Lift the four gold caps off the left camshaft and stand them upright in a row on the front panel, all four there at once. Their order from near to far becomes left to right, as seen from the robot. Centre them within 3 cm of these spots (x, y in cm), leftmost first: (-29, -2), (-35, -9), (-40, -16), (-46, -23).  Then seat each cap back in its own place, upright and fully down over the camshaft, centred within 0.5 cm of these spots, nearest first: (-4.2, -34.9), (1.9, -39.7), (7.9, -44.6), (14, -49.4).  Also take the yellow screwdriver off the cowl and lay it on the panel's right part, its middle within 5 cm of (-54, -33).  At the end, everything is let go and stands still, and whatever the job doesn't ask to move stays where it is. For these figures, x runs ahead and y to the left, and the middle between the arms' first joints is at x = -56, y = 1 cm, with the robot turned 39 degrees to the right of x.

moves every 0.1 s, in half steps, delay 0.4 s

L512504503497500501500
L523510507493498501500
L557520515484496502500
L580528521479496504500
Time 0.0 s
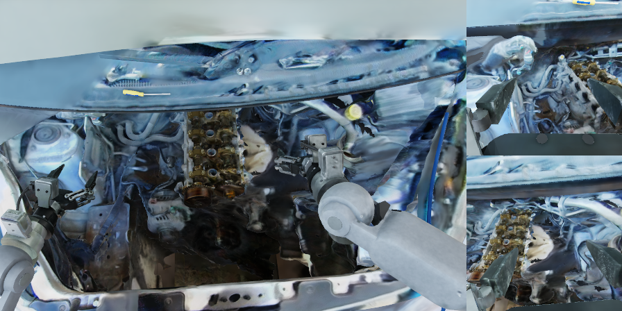C560 R536716380482559579597499522089e623663262 L404720367524532592597500475088e358719218

L604540526473496508500
L611552529466492508500
L619558532463492511500e587320664
L619550537466494508500e600382661
L623542538470494505493
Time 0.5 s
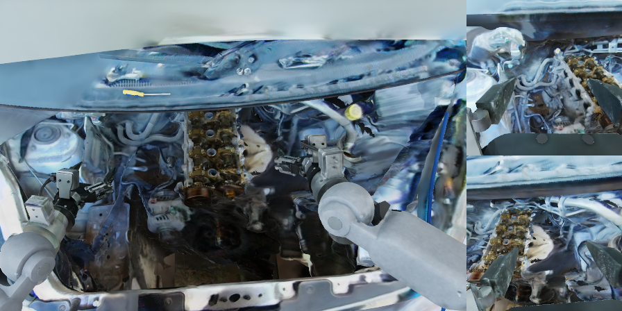C560 R536716380482559579597499522089e623663262 L419724372520544587598496479088e359689233

L617540541469492507493
L613550545470492505492
L608558547472490504500e605512633
L587582547477488503500e584548626
L578598546480486500500
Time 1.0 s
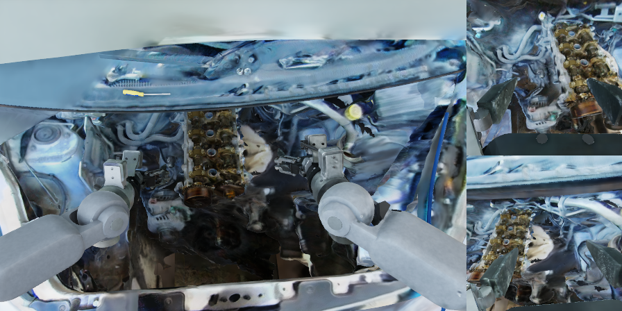C560 R536716380482559579597499522089e623663262 L449738378511571570599497488083e382653269

L544606536487486499500
L522598531494488500500e523584568
L501574518497492501500e493584547
L505552509
L502520505
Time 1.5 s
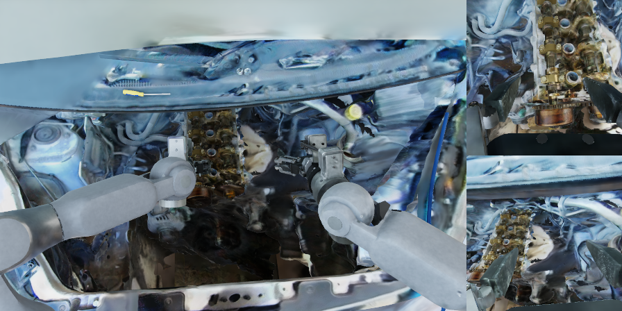C560 R536716380482559579597499522089e623663262 L471758388503583556600497499080e403657297

L499506502e496516505
L499500502e495512502
hold
hold
hold
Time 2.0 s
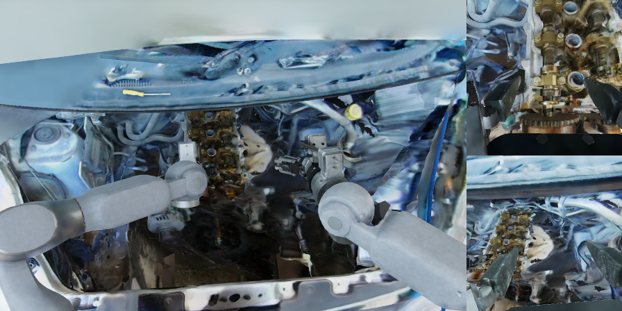C560 R536716380482559579597499522089e623663262 L471769391500583555600498502080e405668305

hold
L499516502
L498530504
L498552504e490558518
L500564506e489572521
L500556500
L502532501
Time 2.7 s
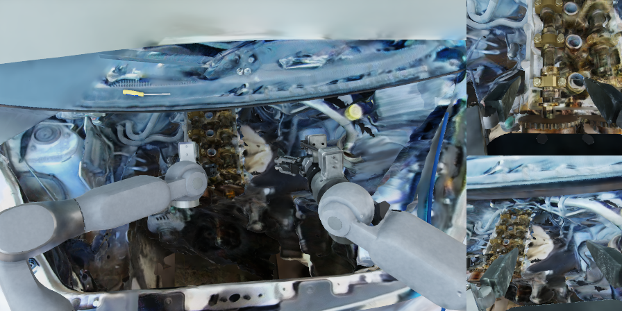C560 R536716380482559579597499522089e623663262 L470771392501583555600498503080e404672306

L503510503500498500460
L502504501500498500460e497516503
L500500500500500500466e494514500
L501502498499500497484
L501502498498500499484
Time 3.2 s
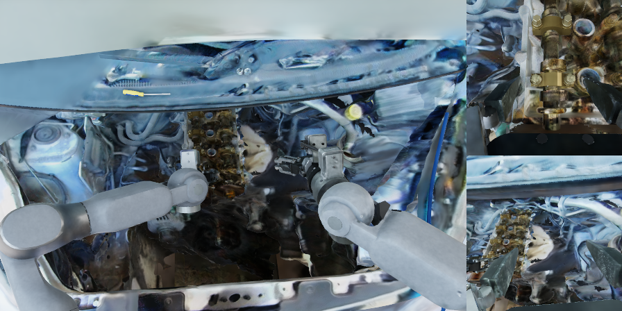C560 R536716380482559579597499522089e623663262 L470781393500584555600498503071e403681308

L503502499500500500484
hold
hold
hold
hold
L501486498
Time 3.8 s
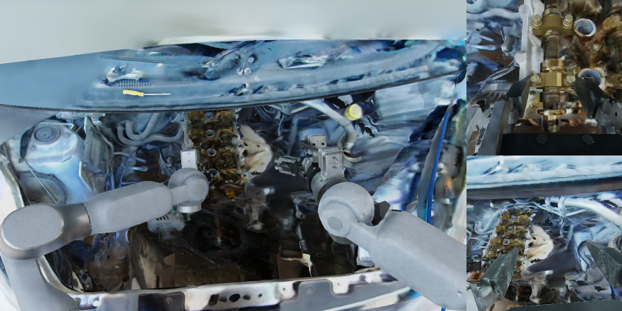C560 R536716380482559579597499522089e623663262 L470781393500584555600498503054e403682308

L501472498
L500430500
L498396504e474474478
L496372483503514499490e450468459
L496372457502526496490
L490396426503538497490
L491424407503548499490
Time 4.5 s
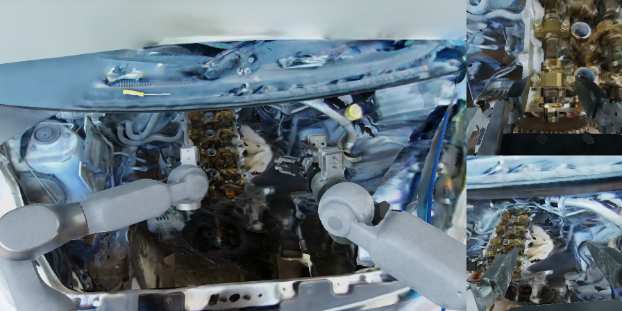C560 R536716380482559579597499522089e623663262 L470771392499584554600499503054e399678304

L485462392500552500490
L485476392503554499490
L484488389500554500490e426498393
L486488388500554500490e459436381
L480488392502552501490
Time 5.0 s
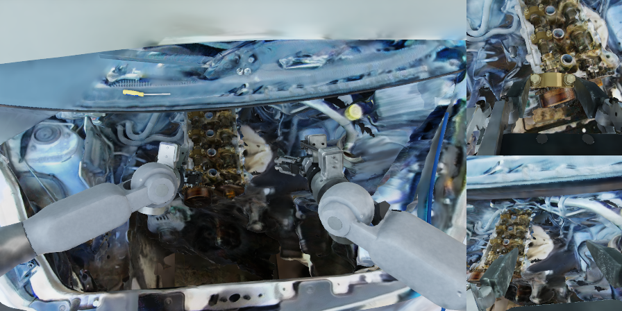C560 R536716380482559579597499522089e623663262 L467749374519584551595498468054e381671286

L469490392501550503490
L472492391499550502490e476476392
L475490394500552500490
L479490396501552498490
L480490396501550498490e476524423
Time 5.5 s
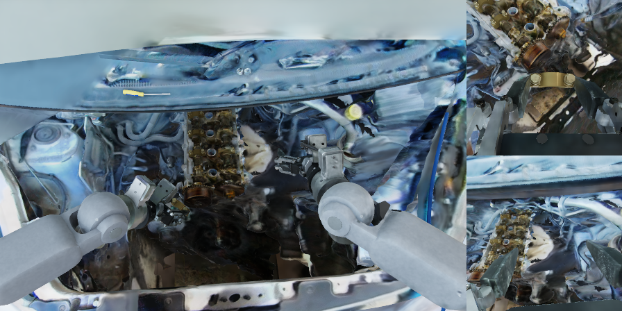C560 R536716380482559579597499522089e623663262 L463747346542584536568498426054e367666260

L483488395501550498490e488510430
L479490396500552500490
L482498399500552500490
L483504400503552499490
L486518410501546498490
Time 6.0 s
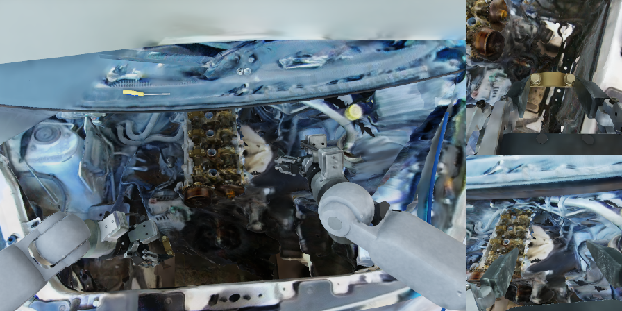C560 R536716380482559579597499522089e623663262 L458746319553584512525498403054e361670240

L488530419501540498490e493528475
L492534451500524500490e497512486
L499532478500510500490
L500518494
L502506496
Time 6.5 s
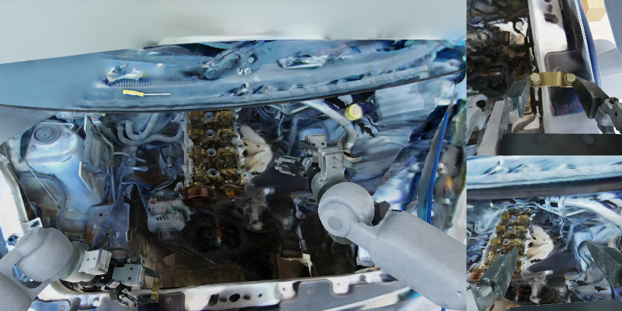C560 R536716380482559579597499522089e623663262 L453750295553584488481498402054e358678230

hold
hold
hold
L500508500
L500516500
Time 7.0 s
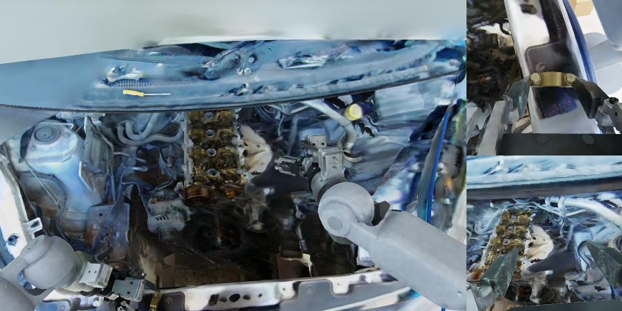C560 R536716380482559579597499522089e623663262 L453754292553584486477498403054e357680229

L500522500
L500524500
L501516498498500499505
L503508499
L502504501500500500509
hold
L499500502500500500514
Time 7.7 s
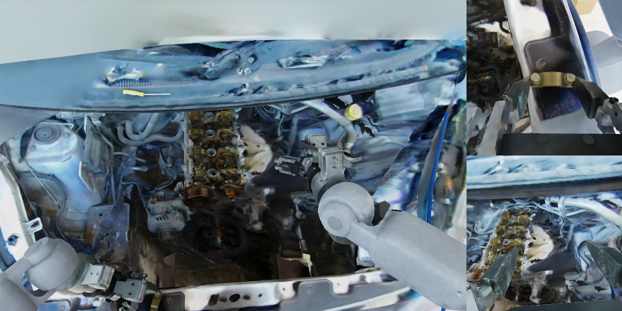C560 R536716380482559579597499522089e623663262 L453758292553584486477498403054e357681230

hold
L499500502500498500521
L499500502500498500514
L499500502500500500509
hold
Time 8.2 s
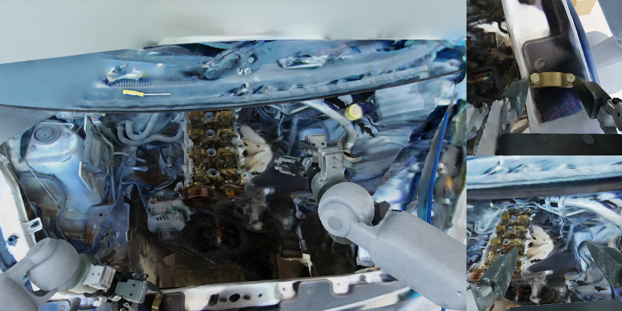C560 R536716380482559579597499522089e623663262 L453759291553584485477497403064e357680230

hold
hold
hold
L500486500
L500474500
